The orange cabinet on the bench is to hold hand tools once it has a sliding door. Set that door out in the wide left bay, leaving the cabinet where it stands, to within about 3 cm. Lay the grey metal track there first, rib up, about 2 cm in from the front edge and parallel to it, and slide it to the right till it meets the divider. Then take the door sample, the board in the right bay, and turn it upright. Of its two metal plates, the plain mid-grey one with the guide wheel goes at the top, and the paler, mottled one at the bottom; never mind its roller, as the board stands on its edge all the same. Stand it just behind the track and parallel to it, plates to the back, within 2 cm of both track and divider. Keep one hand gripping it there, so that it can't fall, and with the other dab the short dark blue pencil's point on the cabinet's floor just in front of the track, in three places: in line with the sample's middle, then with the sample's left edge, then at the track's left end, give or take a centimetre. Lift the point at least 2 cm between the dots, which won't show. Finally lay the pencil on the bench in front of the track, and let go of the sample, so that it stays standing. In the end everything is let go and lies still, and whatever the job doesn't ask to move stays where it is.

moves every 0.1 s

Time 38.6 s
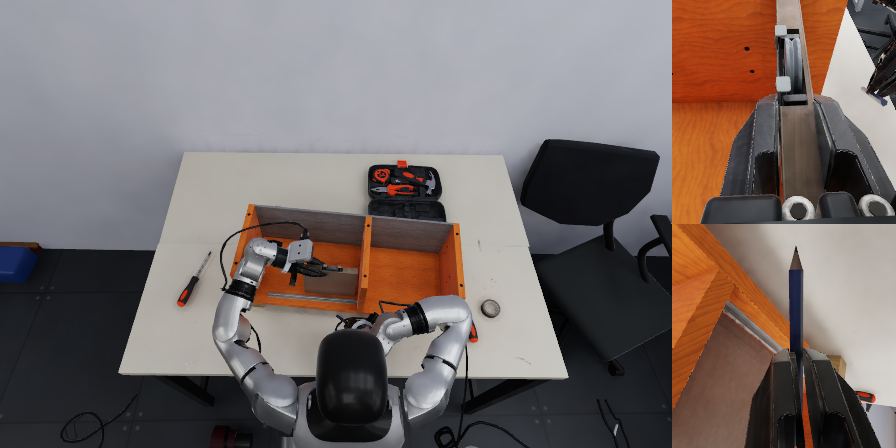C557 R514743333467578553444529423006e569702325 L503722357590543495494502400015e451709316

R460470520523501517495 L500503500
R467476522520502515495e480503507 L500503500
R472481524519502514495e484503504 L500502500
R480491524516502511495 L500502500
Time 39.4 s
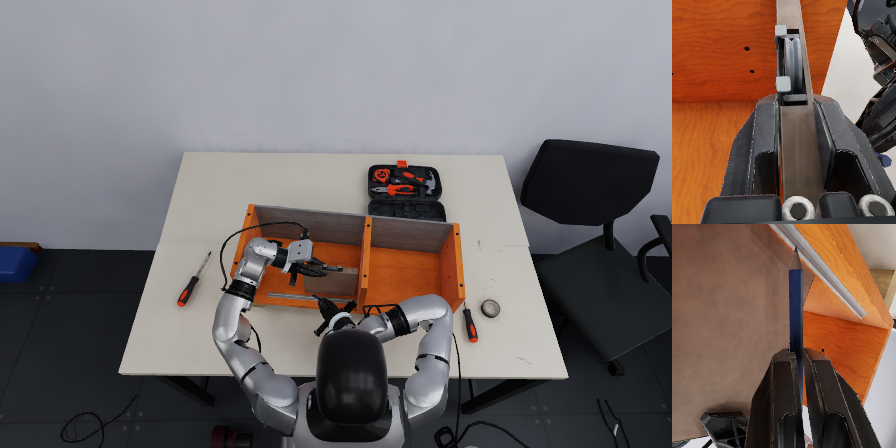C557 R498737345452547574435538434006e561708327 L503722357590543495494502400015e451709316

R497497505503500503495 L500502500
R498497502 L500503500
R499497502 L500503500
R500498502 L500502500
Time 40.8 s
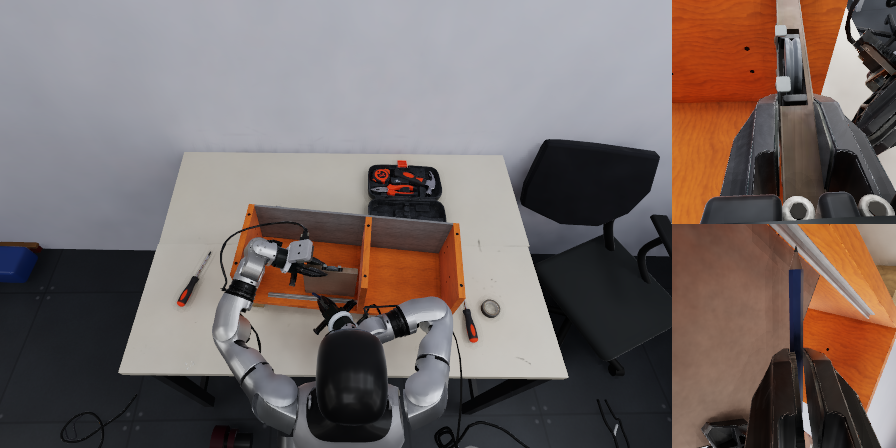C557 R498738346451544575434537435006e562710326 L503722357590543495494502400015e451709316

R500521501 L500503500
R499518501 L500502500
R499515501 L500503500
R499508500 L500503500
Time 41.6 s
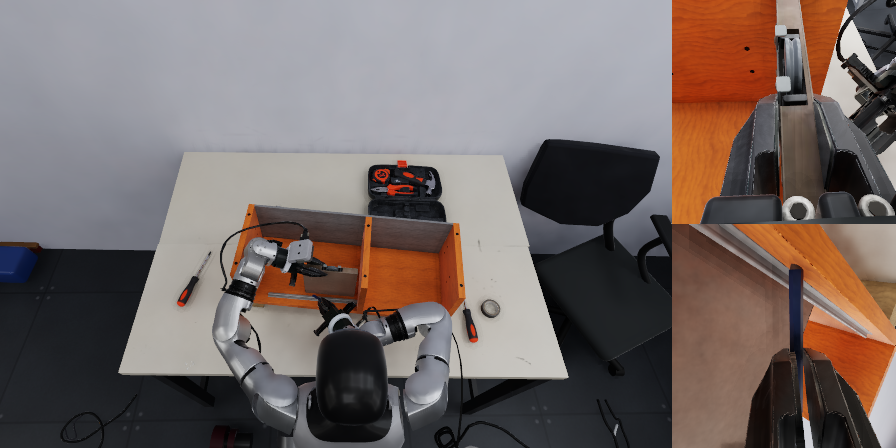C557 R498744347451543576433538436006e562714325 L503722357590543495494502400015e451709316

R500504497 L500502500
R500504497 L500502500
R500504498 L500503500
R500496498 L500503500
R500488497 L500502500
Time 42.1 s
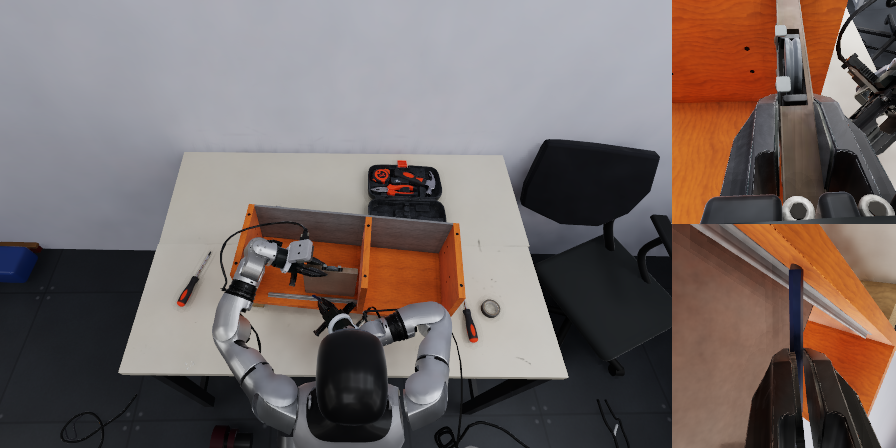C557 R498744347451544575434538435006e562713325 L503722357590543495494502400015e451709316

R498479497 L500502500
R497471499 L500503500
R491475501499501503495 L500503500
R485480502498501505495 L500502500
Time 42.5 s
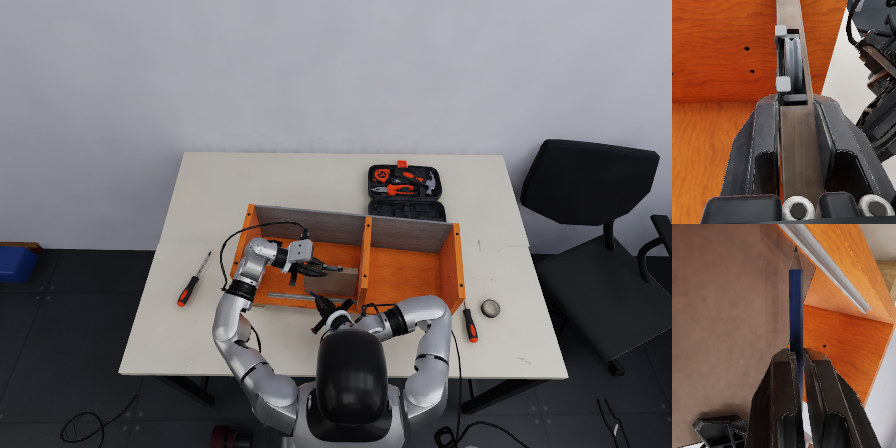C557 R496737346450544574434536434006e560709327 L503722357590543495494502400015e451709316

R475488505498502508495 L501503500
R469492507498502510495 L500503500
R471499507499503510495 L500502500
R477502509500503509495 L500503500
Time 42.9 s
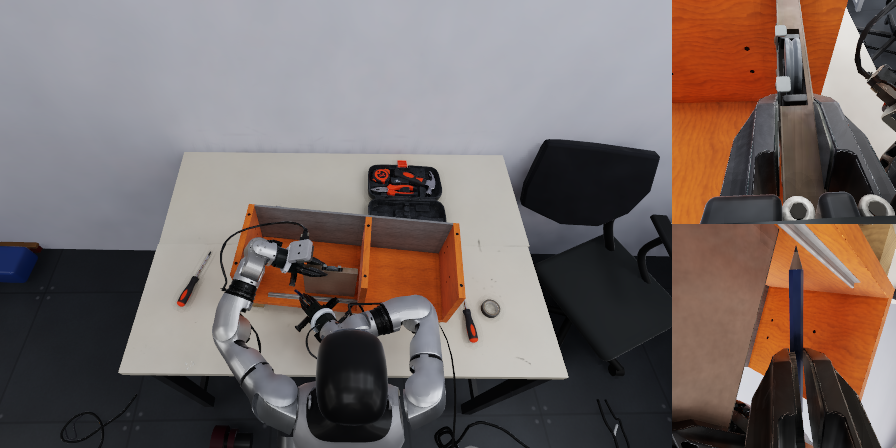C557 R485736346446542573431528433006e553711327 L503722357590543495494502400015e451709316

R487510507501503506495 L500503500
R494515506501502503495 L500502500
R497515504 L500503500
R498511503 L500503500
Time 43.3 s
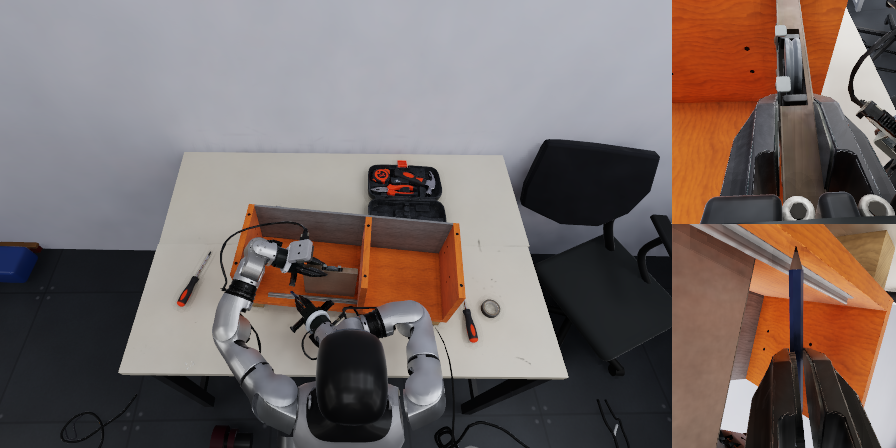C557 R483742347447541574429525434006e550716326 L503722357590543495494502400015e451709316

R499506502 L500502500
R499503502 L500502500
R499502501 L500503500
R499503501 L500503500
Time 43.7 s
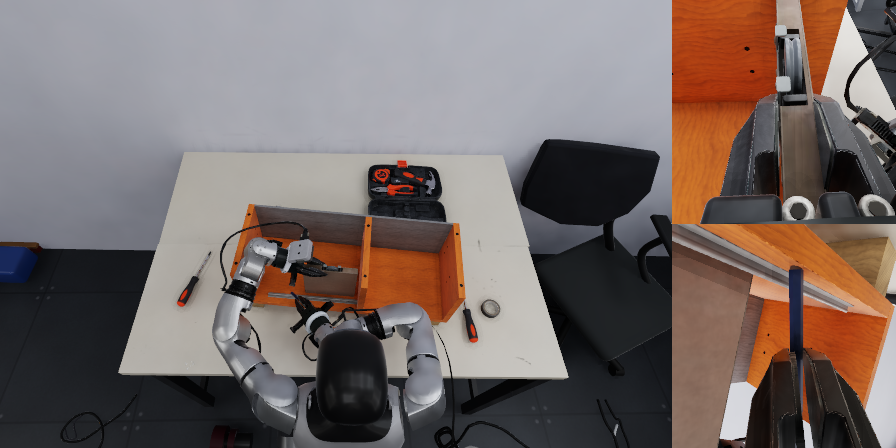C557 R483744348447540575428525435006e550717326 L503722357590543495494502400015e451709316

R500503501 L500502500
R500502500 L500502500
R500502500 L500503500
R500502500 L500503500
R501502500 L500502500
R500502499 L500503500
R500502499 L501502500
R501502500 L500502500
R500493499 L500503500
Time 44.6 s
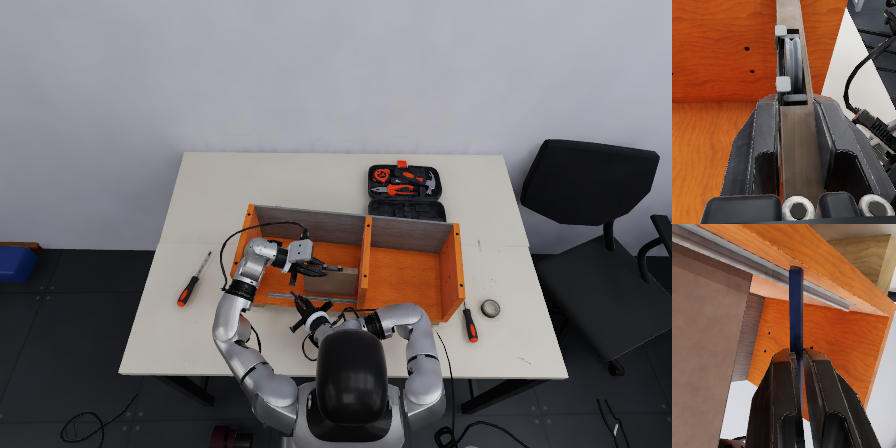C557 R483744348446539575428526435006e550717326 L503722357590543495494502400015e451709316

R500484499 L500503499
R498475499 L500502500
R495468500501501503495 L501502500
R484474501501502507495 L500503500
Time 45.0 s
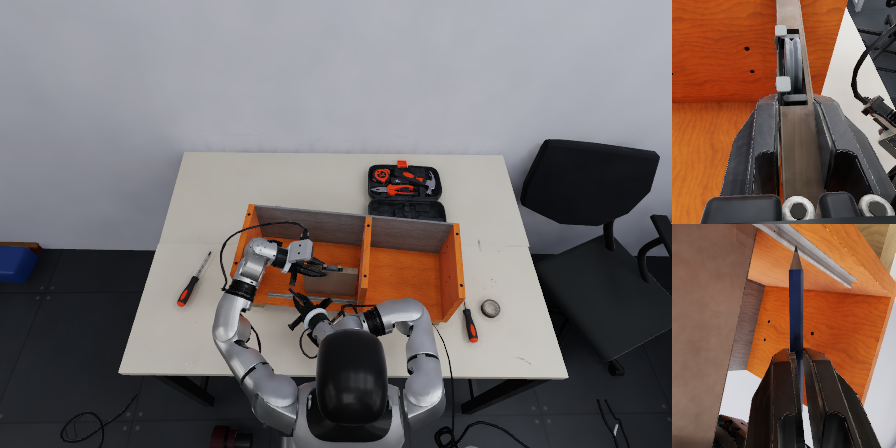C557 R481737348446539574429525435006e548714326 L503722357590543495494502400015e451709316

R475480502502502510495 L500503500
R463487505503504514495 L500502500
R458489510505505517495 L500502500
R461496510504505516495 L500503500
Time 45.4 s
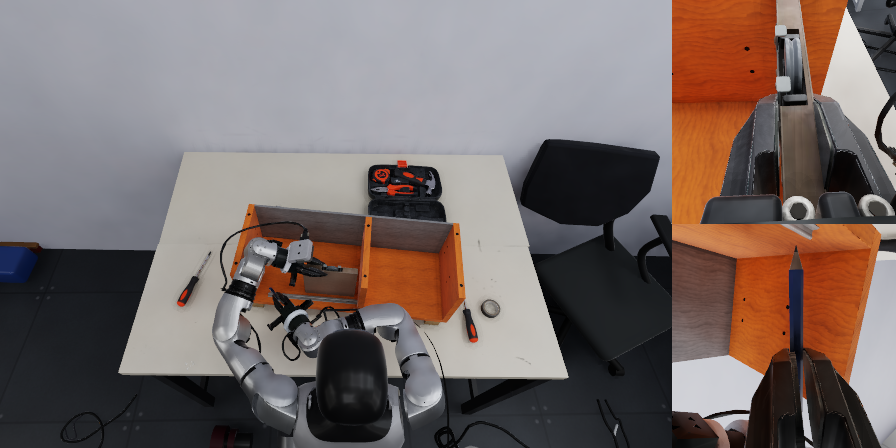C557 R468735347442530576424515436006e538716324 L503722357590543495494502400015e451709316

R469501513504506513495 L500503500
R480508509504504509495 L500503500
R489514507503503506495e486503492 L500502500
R497515505503502503495e492499496 L500503499
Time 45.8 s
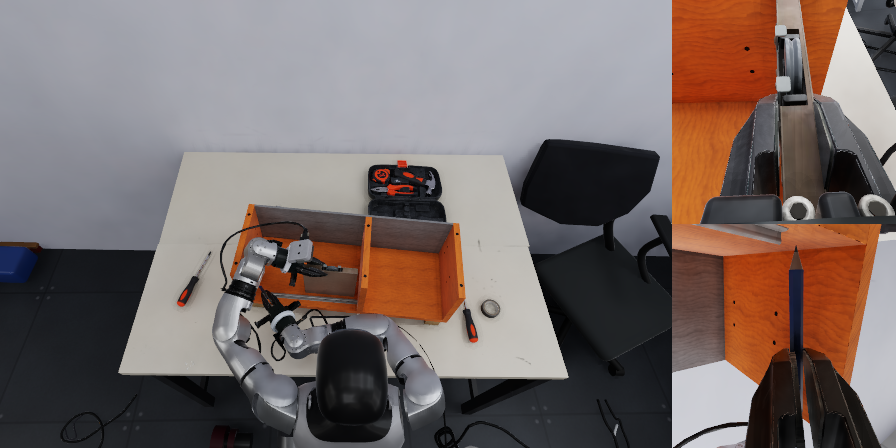C557 R461739350443522579420510440006e531720319 L503722357590543495494502400015e451709316

R498515502 L500503500
R500511501 L500502500
R500507501 L500502500
R499503500 L500503500
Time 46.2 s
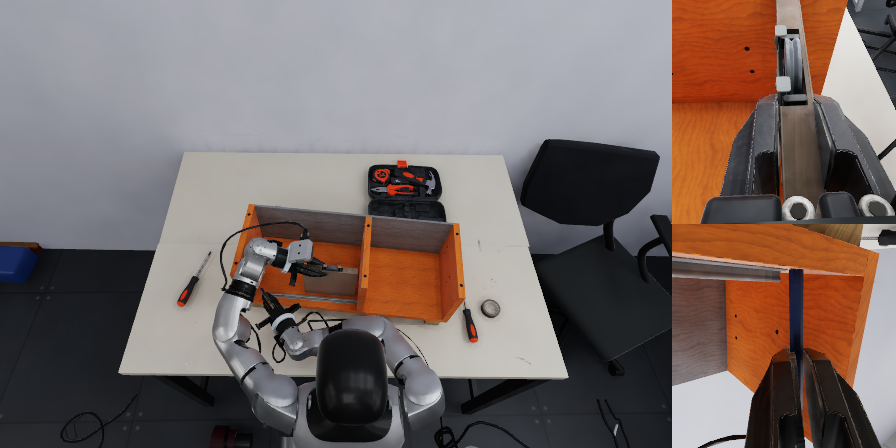C557 R461743350444522580420509441006e530721318 L503722357590543495494502400015e451709316

R499502500e496493501 L500503500
R499502500e496492502 L500502500
L500503500
R501502500 L500503500
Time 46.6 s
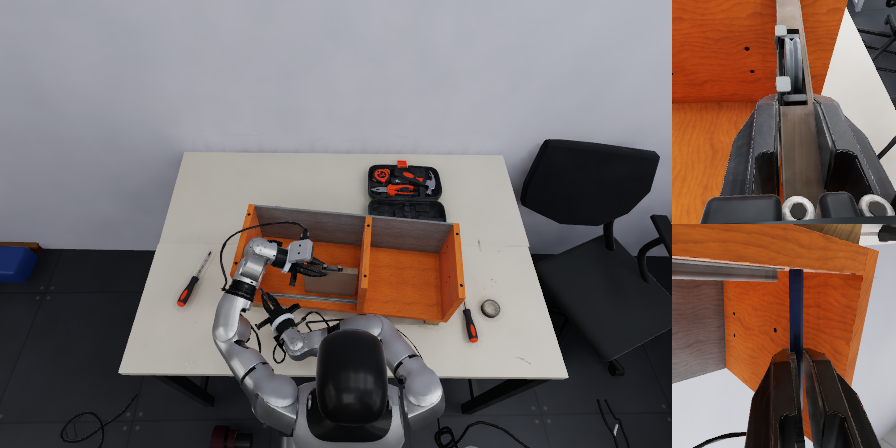C557 R461743350443520580420509441006e529719319 L503722357590543495494502400015e451709316

L500503500
L500502500
L500502500
L500503500
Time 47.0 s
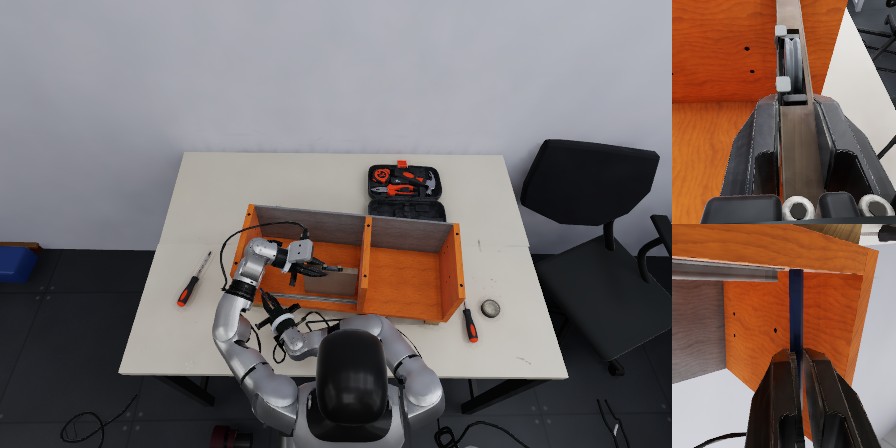C557 R461743350443520580420509441006e529719319 L503722357590543495494502400015e451709316

L500503500
R501493496 L500502500
R502485493 L500502500
R504481489498499499495 L500503500
R507479489497500500495 L500503500
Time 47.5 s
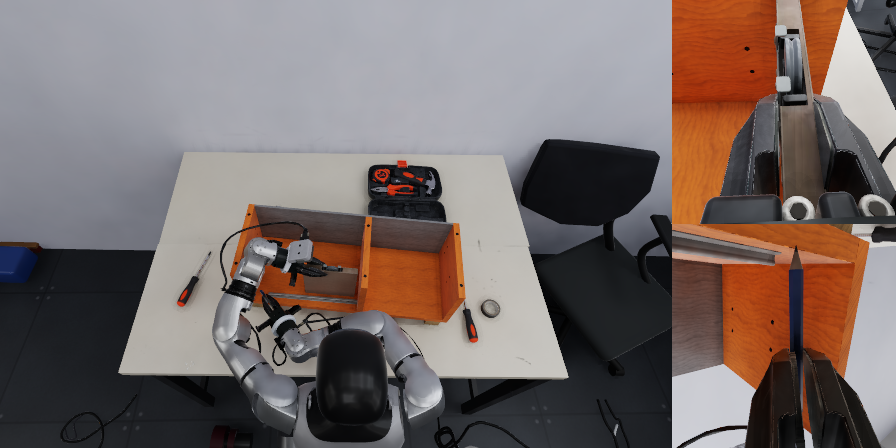C557 R462741347443524579421510440006e530716321 L503722357590543495494502400015e451709316

R515489486493500496495 L501503500
R520497483490500494495 L500503500
R531505477484500489495 L500502500
R538509472480500486495 L500502500
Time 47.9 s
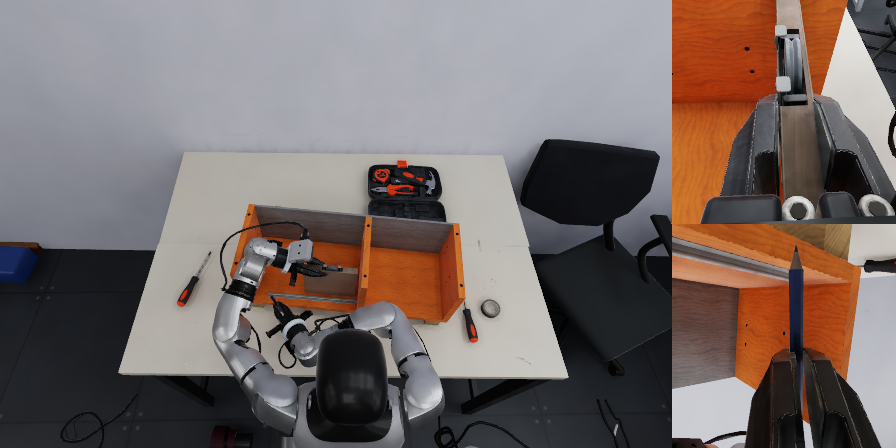C557 R472742342448541575421511439006e536712324 L503722357590543495494502400015e451709316

R540514470474500481495 L500503499
R538518471471500479495 L500503500
R532520475469500477495 L501502499
R527522480468501476495e503476503 L500502500
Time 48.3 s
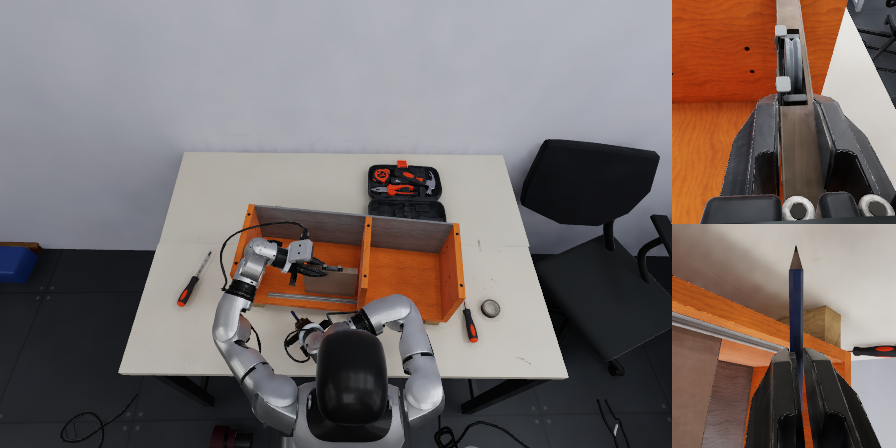C557 R486750333466576555425512435006e542708327 L503722357590543495494502400015e451709316

R523522484467501476495e495475501 L500503499
R524523486467503475495 L500503500
R523524487468503476495 L500502500
R520520489471503479495 L500503500
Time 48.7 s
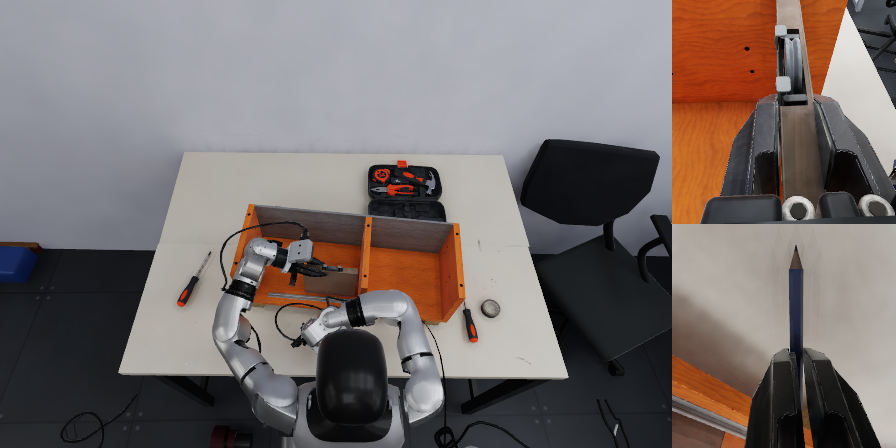C557 R494758327494597522428511432006e538703327 L503722357590543495494502400015e451709316

R517515492476503482495 L500503500
R515513493479503484495 L500503500
R512511496484502487495 L500502500
R510511498487502490495 L500502500
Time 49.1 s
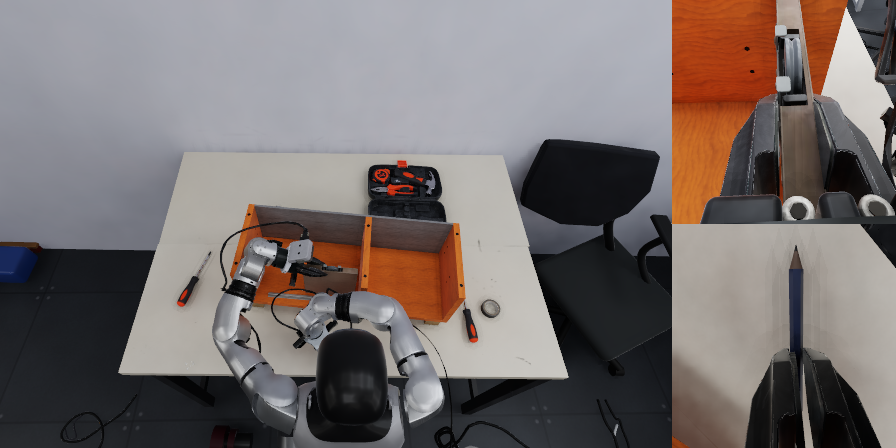C557 R499764324514599497429508430006e532705324 L503722357590543495494502400015e451709316

R508513502492503493495e487505494 L500503500
R505515503496503496495e489505494 L500503500
R503515505 L500502500
R501515505 L500502500
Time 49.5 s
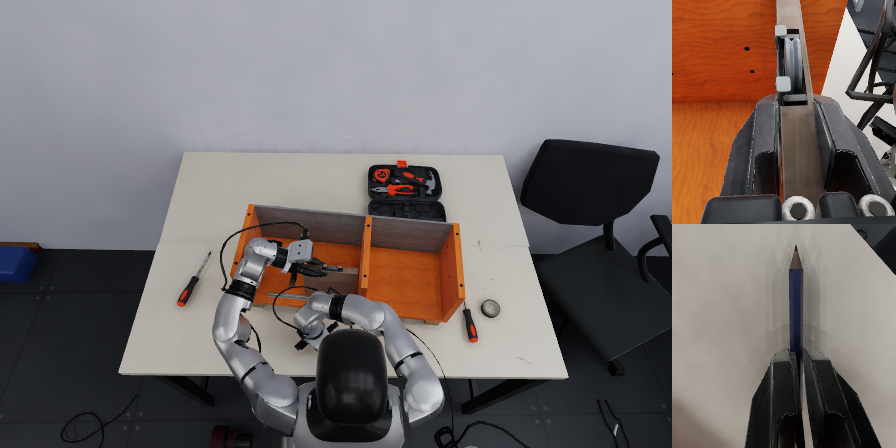C557 R501769323519598490429506430006e529708322 L503722357590543495494502400015e451709316

R501509507 L500503500
R500503507 L500503500
R500500506 L500503500
R500500505 L500502500
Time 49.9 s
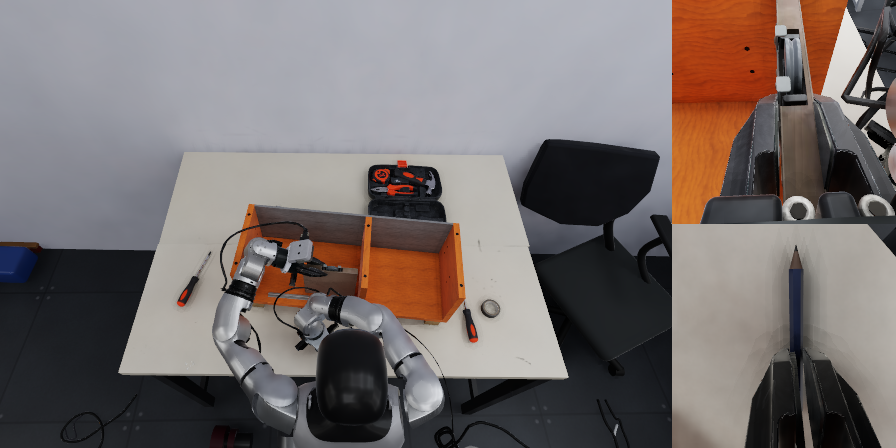C557 R501771323519598490429507430006e528709321 L503722357590543495494502400015e451709316

R500500505 L500503500
R500499504 L500503500
R500499504 L500502500
R500499502 L500503500
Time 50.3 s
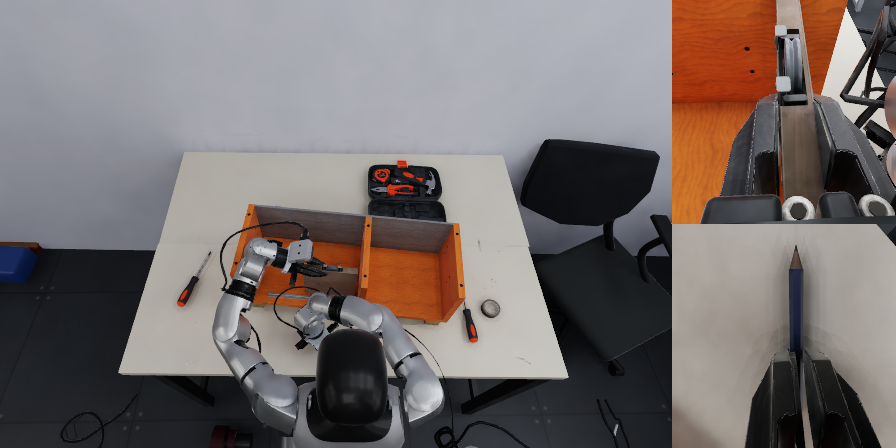C557 R501771324519598491428507431006e528709322 L503722357590543495494502400015e451709316

R500499502 L500503500
L500502500
L500502500
L500503500
L500502500
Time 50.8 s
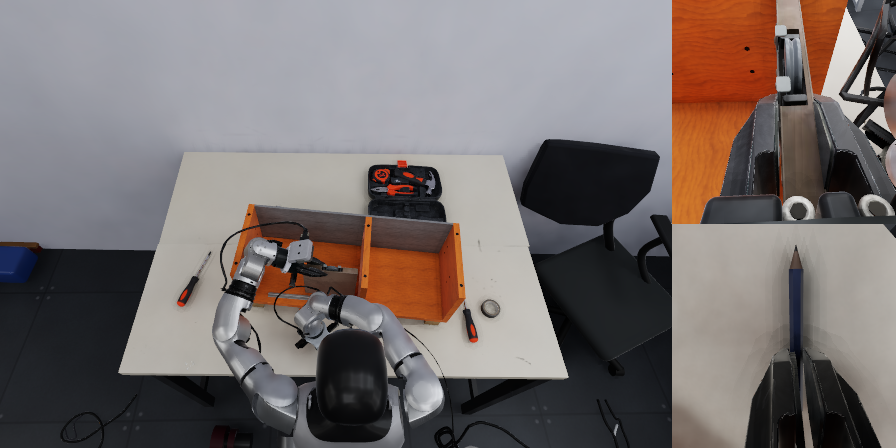C557 R501771324519598491428508431006e528709322 L503722357590543495494502400015e451709316

R500501500500500500521 L500502500
R500501500500500500521 L500503500
R501495499500500500515 L500502500500499501531
R501488498 L500500500500499501531
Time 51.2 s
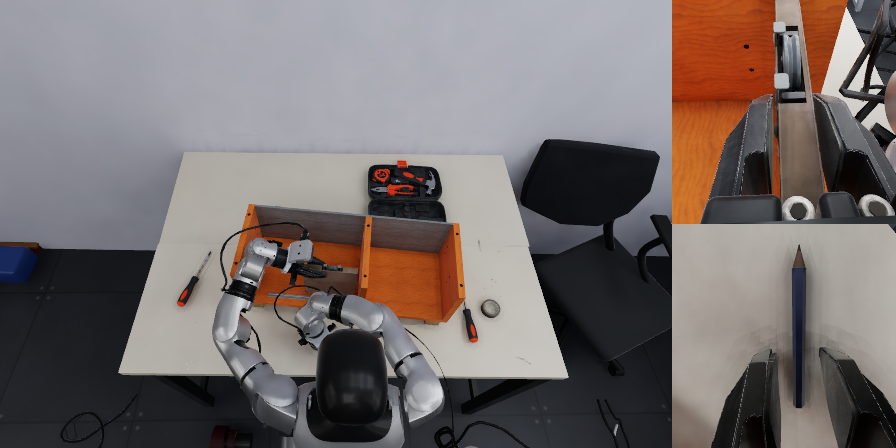C557 R501770325519598492428509431026e529708322 L503723357590544495494500400030e451709316

R504480495501500502500 L501499499500500501524
R506475492503500505500 L500496501501500500506
R508477490504499506500 L495491502
R507480488505499507500 L491487502
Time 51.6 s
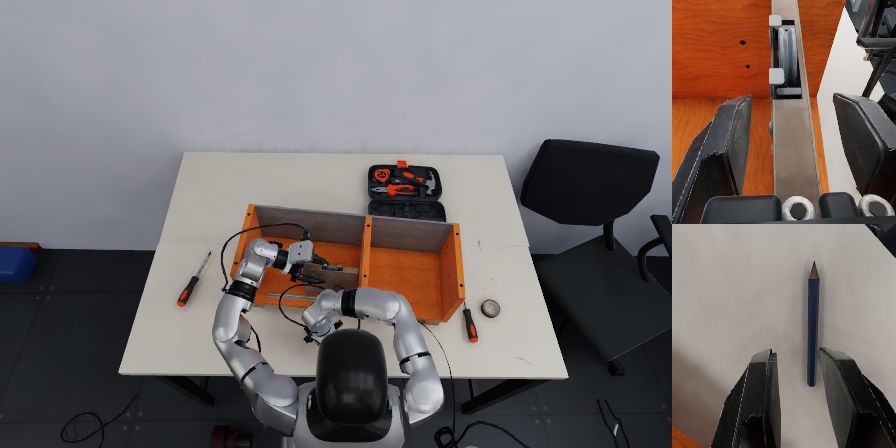C557 R504762324515599497427509433026e537701326 L502723357590544494494499400045e451709316

R504486489504498506500 L484481503503498500500
R503489493504498505500 L479477503504496500500e491482494
R500494496503499503500 L480476503505495499500e490482492
R498496498 L484478502504495498500
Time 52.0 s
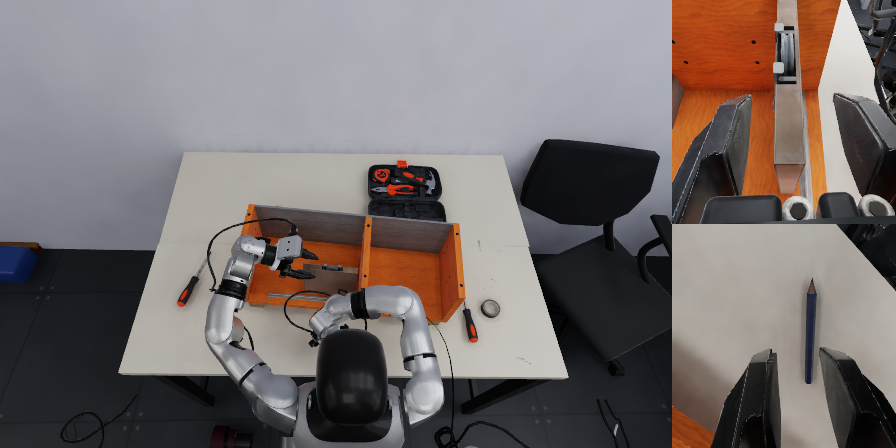C557 R506759322511599501427508432026e541697327 L496717357590545499498501400045e449705314

R497498499 L488484502503496498500
R497498500 L491485502503497499500
R497498500 L495488501503498499500
R498498500 L497490501503498499500
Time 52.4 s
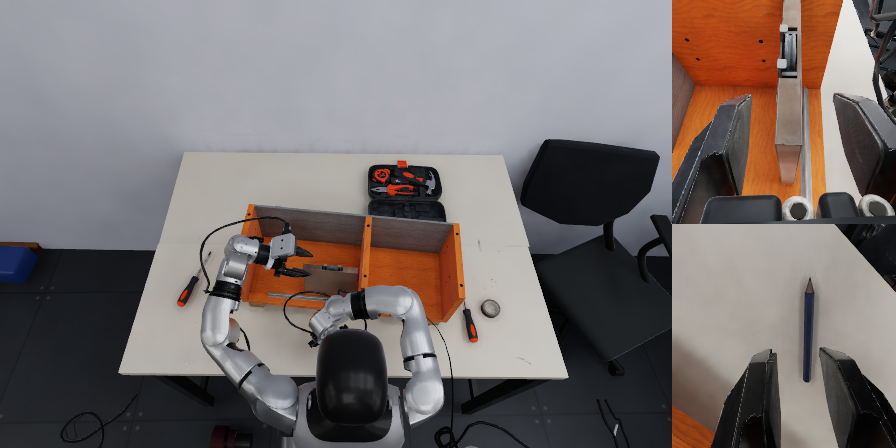C557 R506759322510599501427508432026e541697327 L493715358590544502501503400045e447703312

R498499500 L498492501
L499493501
Re498495499 L499494501
Re498495499 L499494501
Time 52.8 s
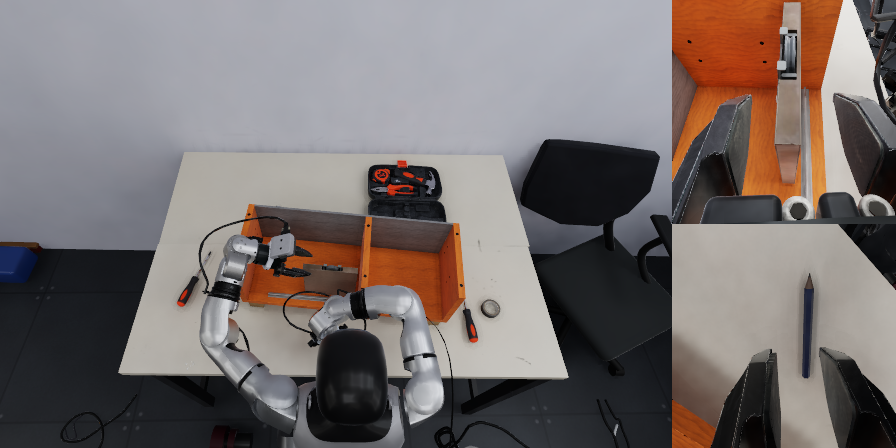C557 R506758322510599503428509432026e541697327 L493714358590544503502503400045e447703312

L499495501
R501502498 L500496500
L500497500
hold
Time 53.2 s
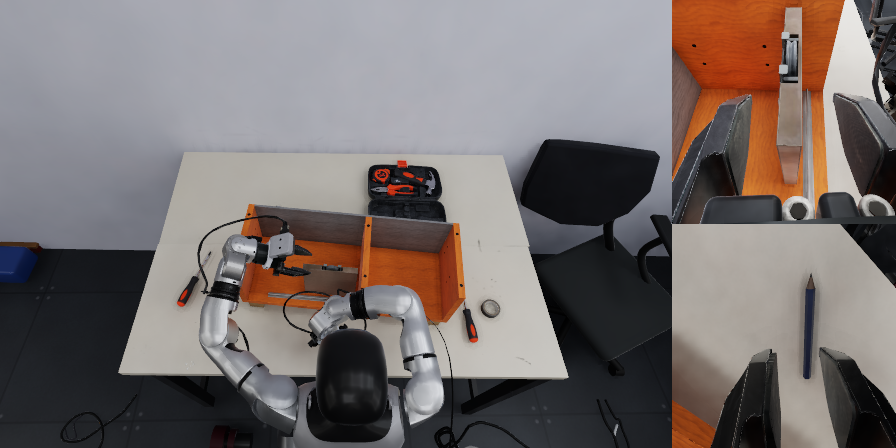C557 R506759322510599502428509432026e541696327 L493713358590543504502505400045e447703312

hold
hold
hold
hold
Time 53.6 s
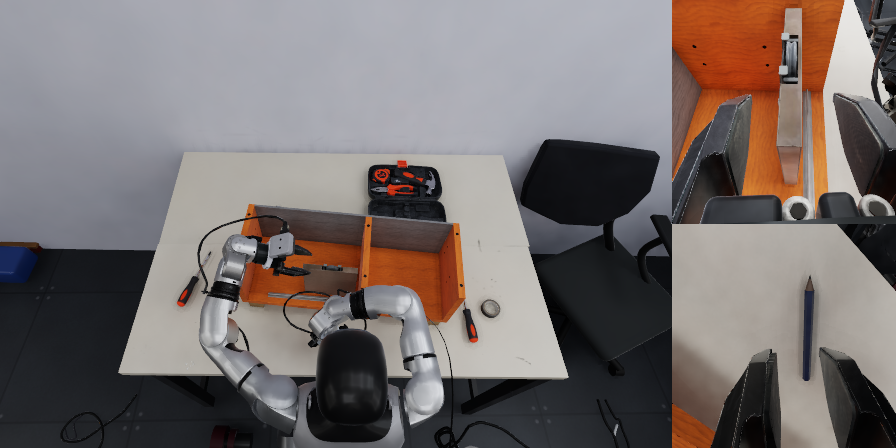C557 R506759322510599502427509432026e541696327 L493713358590543504502505400045e447703312

hold
hold
hold
hold
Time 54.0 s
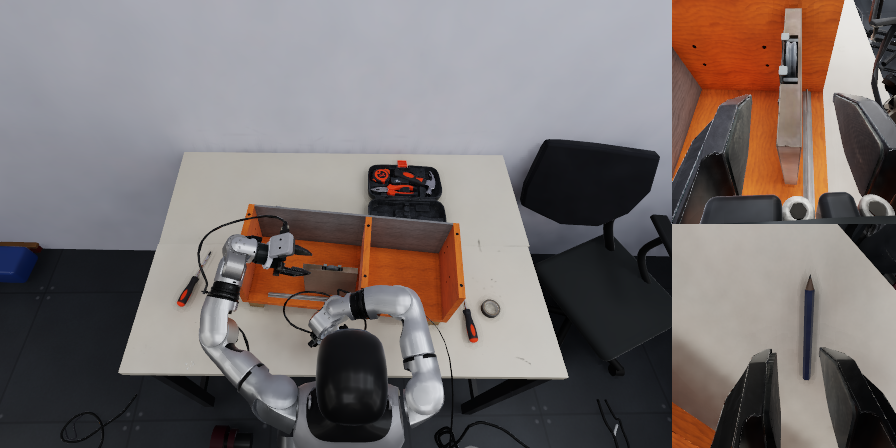C557 R506759322510599502427509432026e541696327 L493713358590543504502505400045e447703312

hold
hold
hold
hold
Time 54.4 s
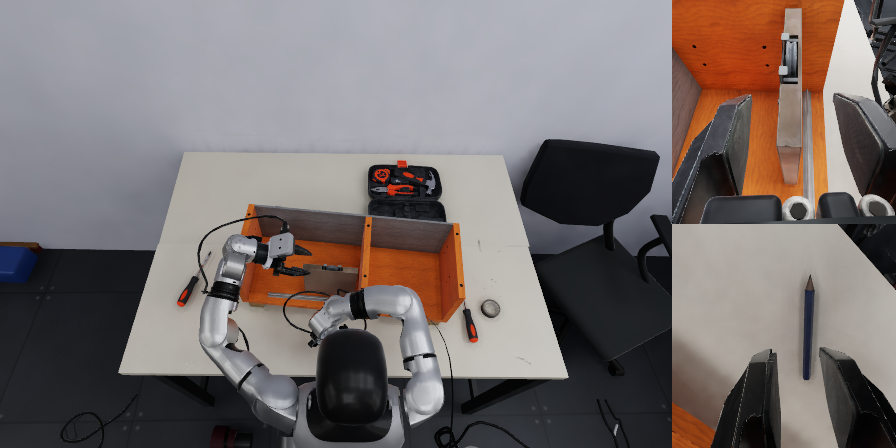C557 R506759322510599502427509432026e541696327 L493713358590543504502505400045e447703312

done
